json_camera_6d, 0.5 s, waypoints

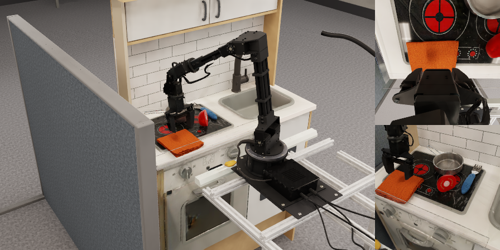R -18 3 1392, 12 92 37, 82 -30 49, 56. Camera 755, -1 -87 -50
{"arm": {"position": [-0.018, 0.003, 1.392], "rotation": [-0.562, -0.249, 0.789, 0.819, -0.302, 0.488], "gripper": 0.056}}

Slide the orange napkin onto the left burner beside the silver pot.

{"arm": {"position": [-0.019, 0.010, 1.391], "rotation": [-0.553, -0.238, 0.799, 0.825, -0.294, 0.483], "gripper": 0.056}}
